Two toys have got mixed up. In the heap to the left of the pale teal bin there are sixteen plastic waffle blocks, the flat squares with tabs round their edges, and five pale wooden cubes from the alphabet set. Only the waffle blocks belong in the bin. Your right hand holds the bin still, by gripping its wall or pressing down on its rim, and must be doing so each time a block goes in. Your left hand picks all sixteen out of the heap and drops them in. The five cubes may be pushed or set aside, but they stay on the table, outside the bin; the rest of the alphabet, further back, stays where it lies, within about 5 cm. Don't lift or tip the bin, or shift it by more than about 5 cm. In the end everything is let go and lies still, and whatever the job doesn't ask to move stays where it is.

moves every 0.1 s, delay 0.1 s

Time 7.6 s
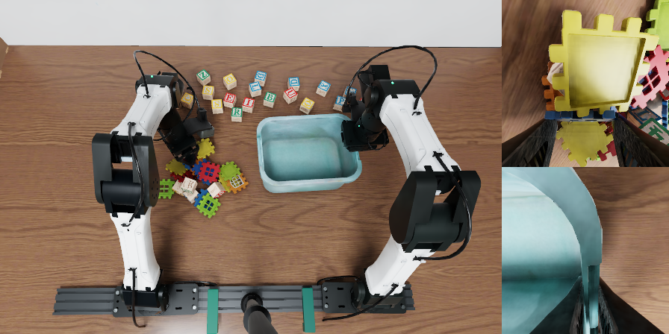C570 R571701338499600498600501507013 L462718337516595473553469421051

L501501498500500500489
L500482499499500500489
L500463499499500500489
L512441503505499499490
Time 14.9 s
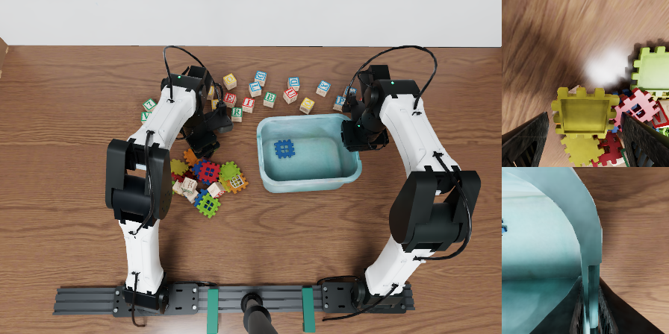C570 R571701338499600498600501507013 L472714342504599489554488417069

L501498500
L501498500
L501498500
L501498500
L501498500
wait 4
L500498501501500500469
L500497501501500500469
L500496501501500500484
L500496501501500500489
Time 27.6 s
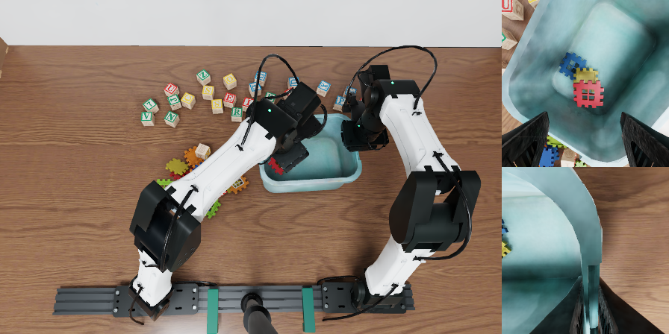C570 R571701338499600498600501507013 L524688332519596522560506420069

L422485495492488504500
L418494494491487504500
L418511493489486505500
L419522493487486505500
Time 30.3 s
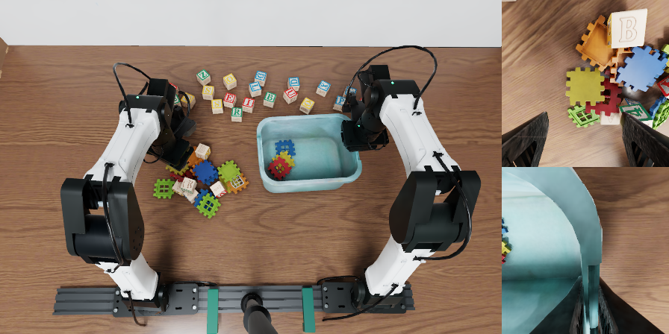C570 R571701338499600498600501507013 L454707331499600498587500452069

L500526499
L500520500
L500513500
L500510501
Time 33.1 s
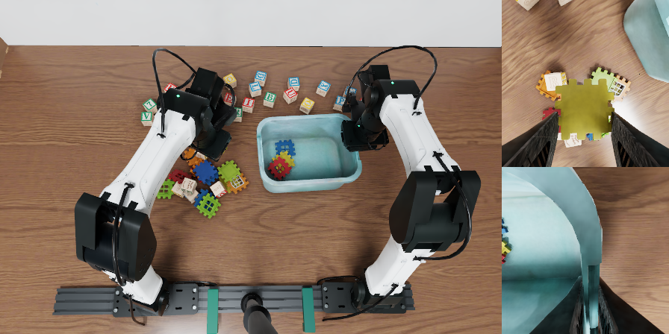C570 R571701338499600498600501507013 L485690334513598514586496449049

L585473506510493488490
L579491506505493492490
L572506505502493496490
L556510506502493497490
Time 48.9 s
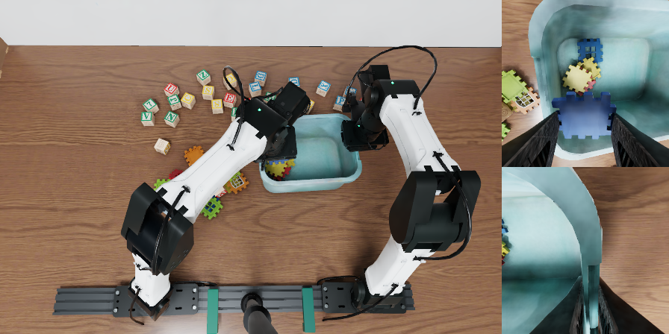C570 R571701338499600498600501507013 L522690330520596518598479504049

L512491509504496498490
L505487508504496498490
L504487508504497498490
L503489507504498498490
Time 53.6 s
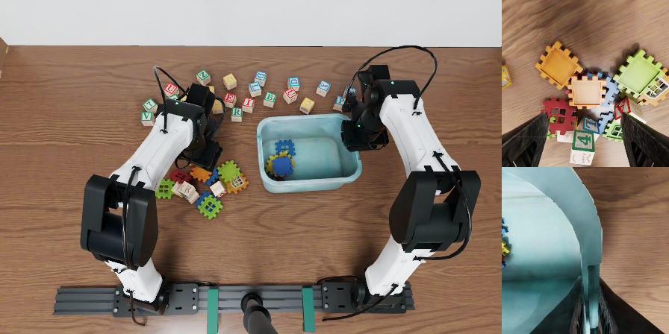C570 R571701338499600498600501507013 L472707331500600503593501463069

L499535495495499503500
L500531495495499503500
L500527495496499503500
L500523496496499503500
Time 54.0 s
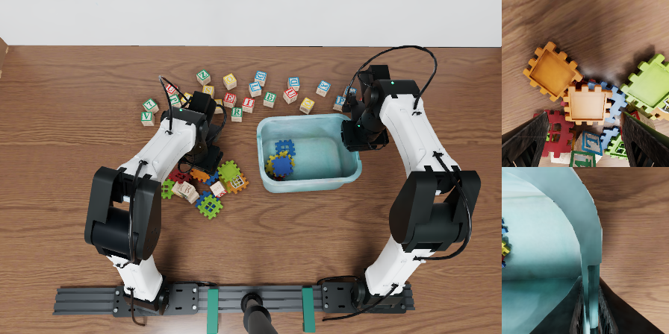C570 R571701338499600498600501507013 L472715331499600502593501464069

L500520496496499503500
L500516496497500503500
L500513496497500503500
L500511495497500503500
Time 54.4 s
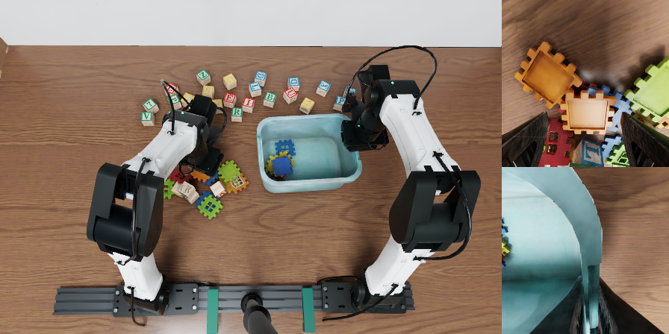C570 R571701338499600498600501507013 L472718331499600502593501464069

L500510496497500503500
L500510496497500502500
L501510497497500502500
L501509497497500502500
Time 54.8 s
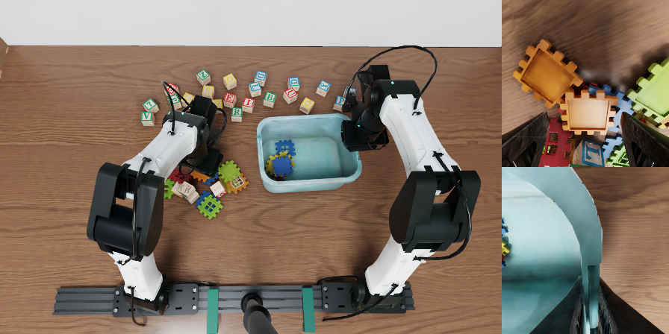C570 R571701338499600498600501507013 L471719330498600501593502464069

L501506498
L501502499
hold
hold
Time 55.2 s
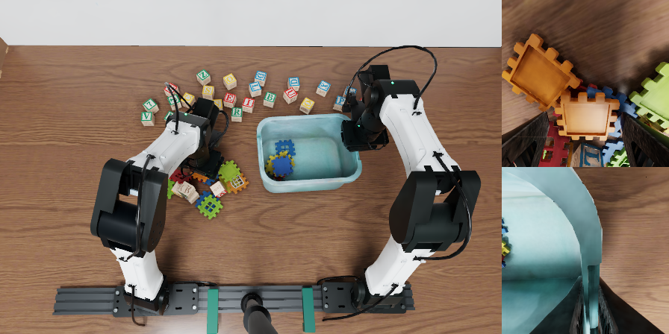C570 R571701338499600498600501507013 L471721329497600499593502464069

hold
L501500500500500500468
L502500500500500500468
L502499500500500500484
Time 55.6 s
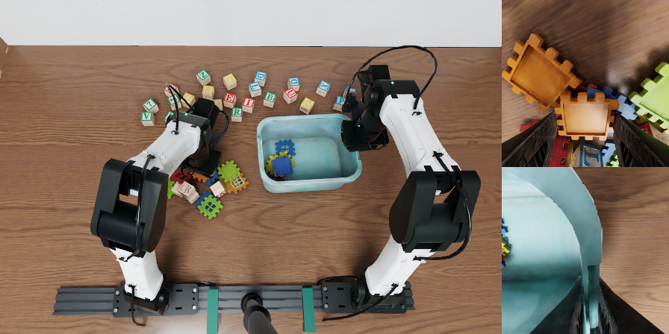C570 R571701338499600498600501507013 L472721329497600499593503464051

L501498500500500500489
L500482501500500500489
L500465502501500500489
L510442507505500497490
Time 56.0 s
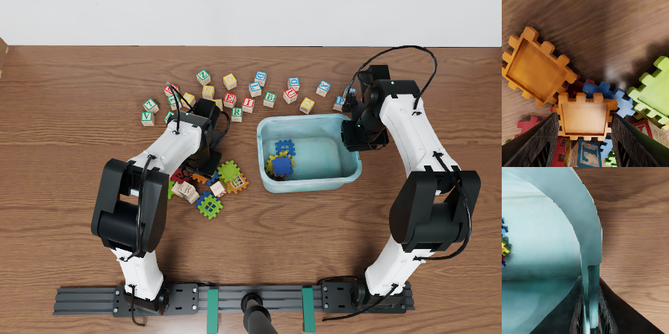C570 R571701338499600498600501507013 L471719328496600495593502464049

L520423513510501494490
L537416516516503489490
L550418516520504485490
L561430510519504483490
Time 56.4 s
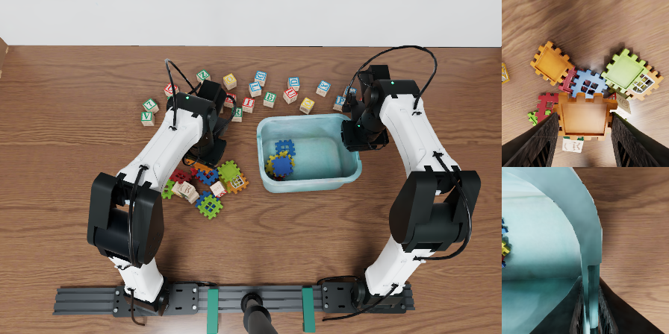C570 R571701338499600498600501507013 L478700330498600502592502461049

L567438506517504482490
L574456505515503482490
L579470505514502483490
L576487505509500487490
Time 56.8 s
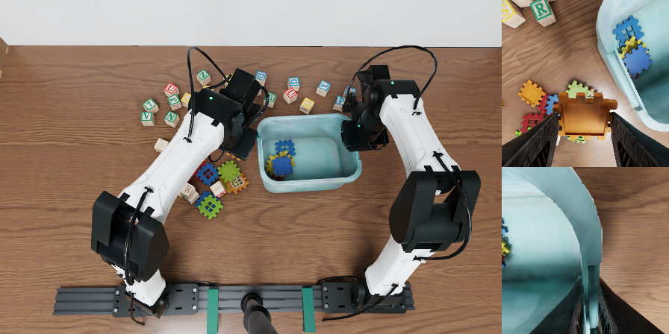C570 R571701338499600498600501507013 L500686333513597520589497454049

L570501504503499492490
L554513506500497496490
L542514507500497497490
L523503507502496497490
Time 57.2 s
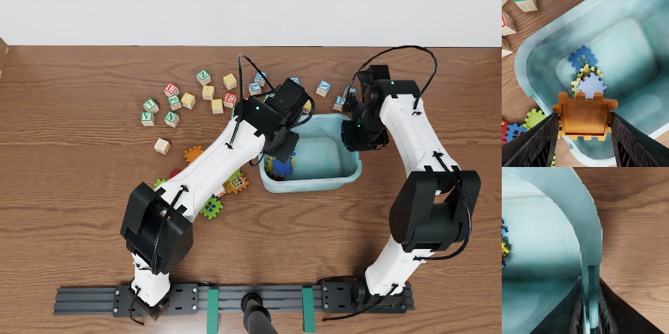C570 R571701338499600498600501507013 L523689333521595522587492452049

L511493508503497497490
L504489507503498497490
L503489507503499498490
L503491506503499498490
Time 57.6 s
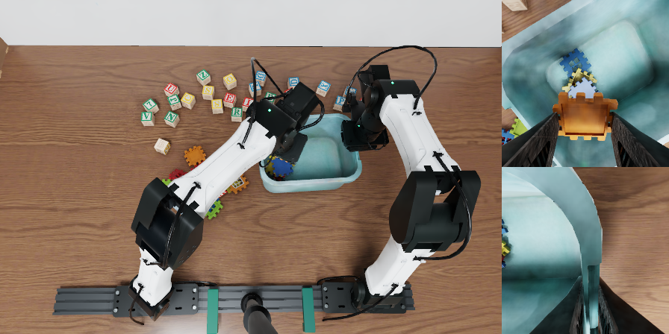C570 R571701338499600498600501507013 L526691333521595522588491454049

L503491506503499498490
L502494504
L501495504
L501496503
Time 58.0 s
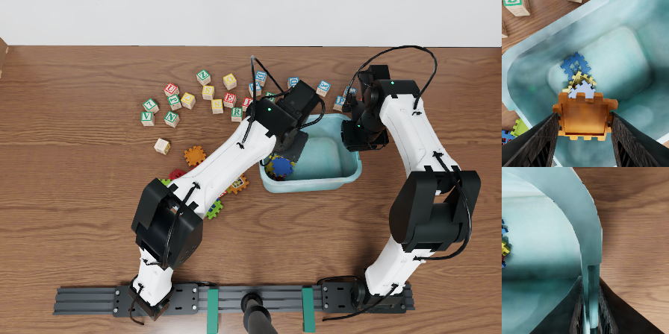C570 R571701338499600498600501507013 L527689334521595524589491455049

L500498502
hold
hold
hold
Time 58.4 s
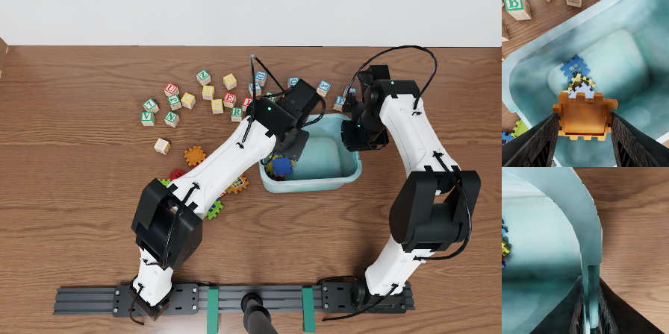C570 R571701338499600498600501507013 L527688335522594525589491454049

L490496499500500500517
L481492498500500500517
L462486496498501502511
L444480494496502504500
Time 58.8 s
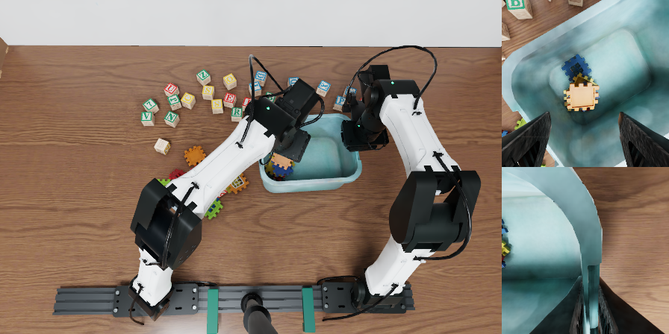C570 R571701338499600498600501507013 L525688335521595524589492455065

L428482490493504506500
L424488487492507507500
L425503478490508508500
L428513470490510508500
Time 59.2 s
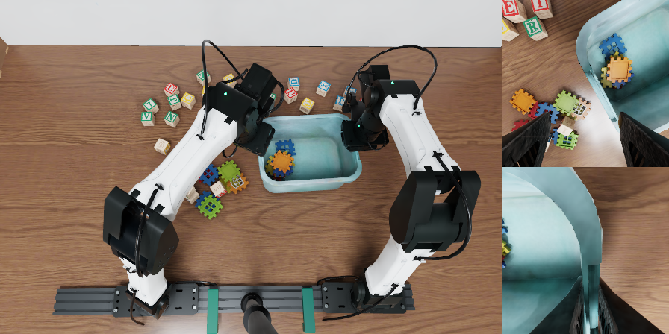C570 R571701338499600498600501507013 L502684335513597519590496457065

L433521460489510508500
L437525453488510507500
L443525453489509507500
L446525455490509507500
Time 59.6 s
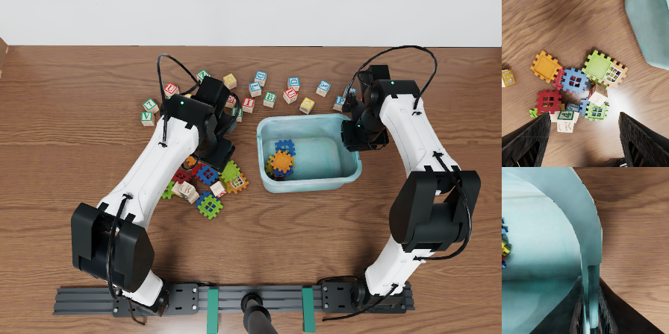C570 R571701338499600498600501507013 L479691324505600507588499453065

L456520462493508505500
L464516469495506504500
L479509481498505502500
L489504488499504501500
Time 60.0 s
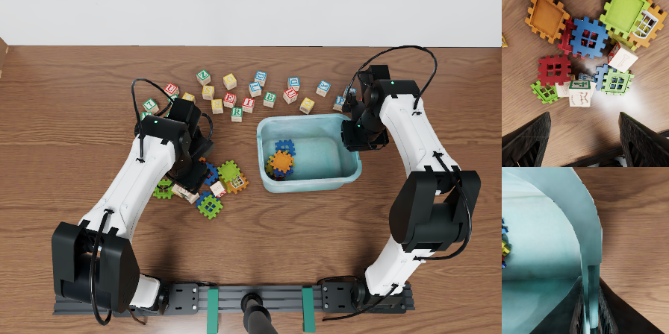C570 R571701338499600498600501507013 L466697314500600498586499450065

L495502492500503500500
L496501492
L496501492
L496501492
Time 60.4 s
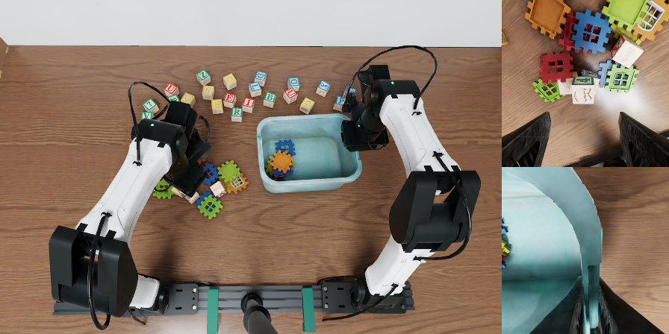C570 R571701338499600498600501507013 L464697313499600499585500448065

L498501494
L499501496
L500501497
hold
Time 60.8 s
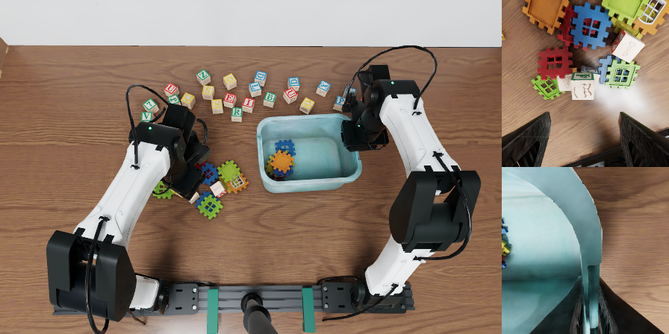C570 R571701338499600498600501507013 L464698311499600498585500447065

hold
hold
hold
L500513504499499500487
L501525507499498500487
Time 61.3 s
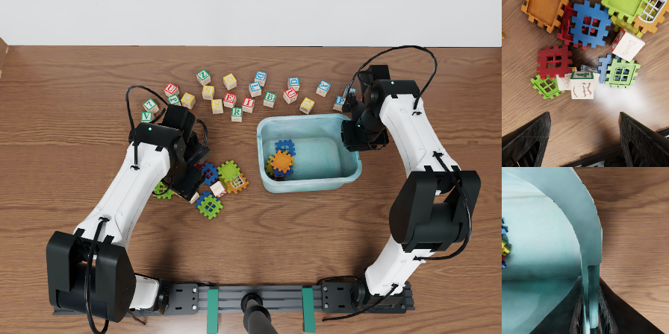C570 R571701338499600498600501507013 L464698311499600499585500447062

L501533505499498500494
L500537500496498501500
L499531497496498501500
L499525498497498501500
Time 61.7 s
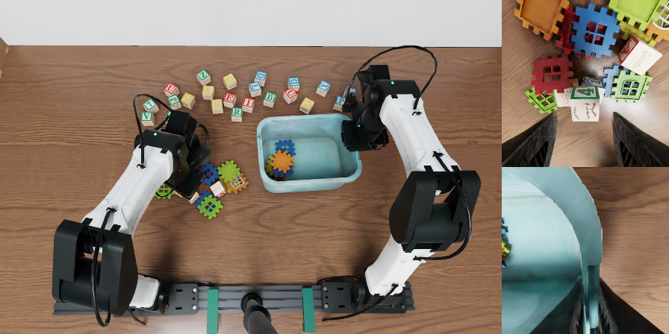C570 R571701338499600498600501507013 L464707313500600501585501447052

L499519498497498501500
L500515498497498501500
L500512499497498500500
L500511499497499500500
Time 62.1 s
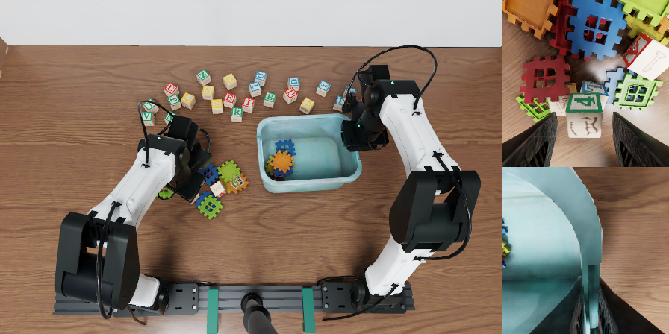C570 R571701338499600498600501507013 L464711313500600500585500447052

L500509499
L500508499497499501500
L500507499
L500507499
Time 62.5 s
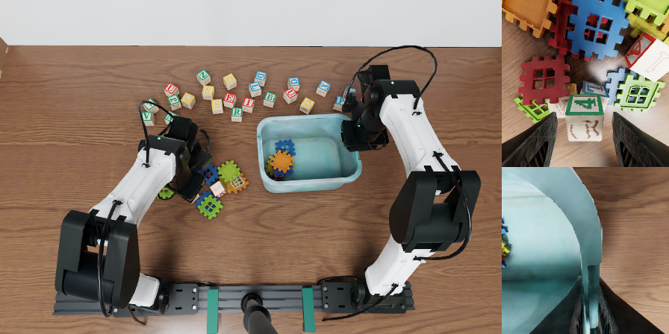C570 R571701338499600498600501507013 L464712313500600500585500448052

L500507499
L500505500
L500503500
hold
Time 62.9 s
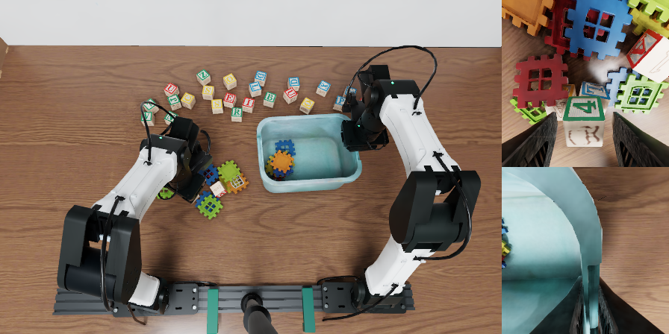C570 R571701338499600498600501507013 L464713312499600498585500448052

hold
hold
hold
L501500500500500500471
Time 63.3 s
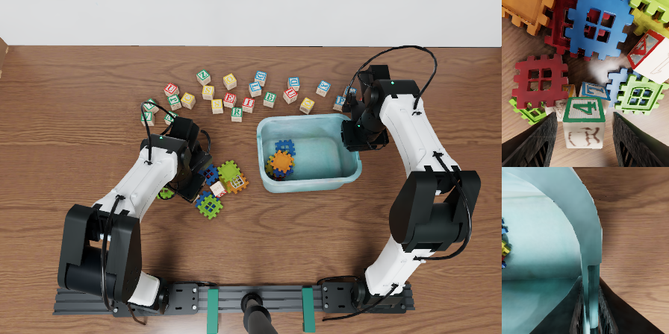C570 R571701338499600498600501507013 L464713313499600498586500448052

L501501500500500500471
L501500500500500500486
L500498500500500500494
L499484499500500500494
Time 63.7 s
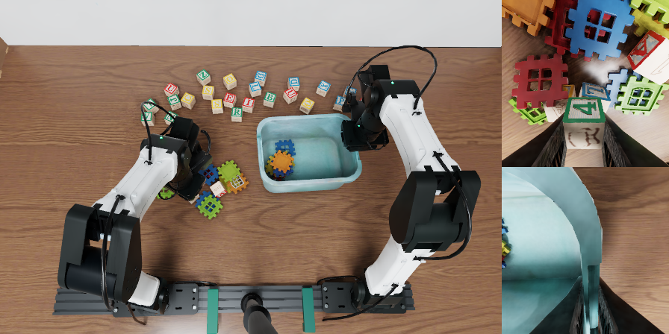C570 R571701338499600498600501507013 L464713313499600498586500449030

L499470497500500500494
L492466484502500499504
L485467475507500498500
L481489468506500499500
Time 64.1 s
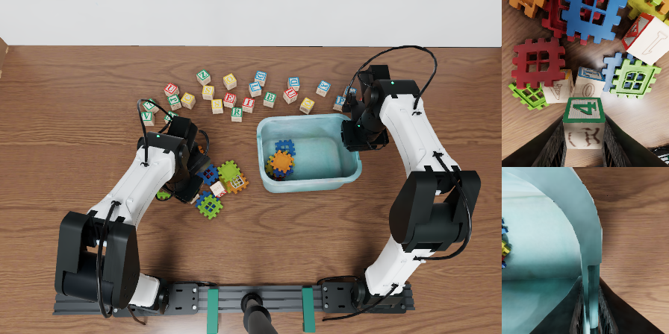C570 R571701338499600498600501507013 L462708308499600495586499449030

L481514463
L487530472
L492531483
L496523493501503499500
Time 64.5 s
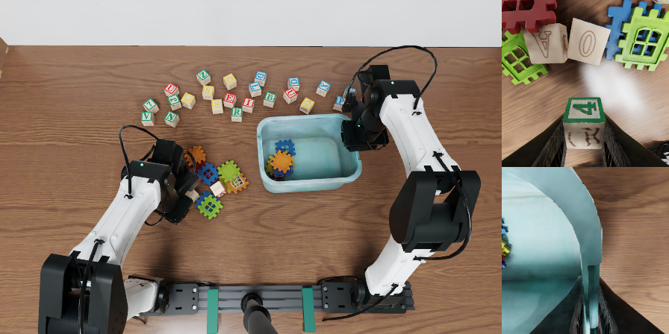C570 R571701338499600498600501507013 L457713298499600497587499451030

L497517495
L497509497
L498504497
hold
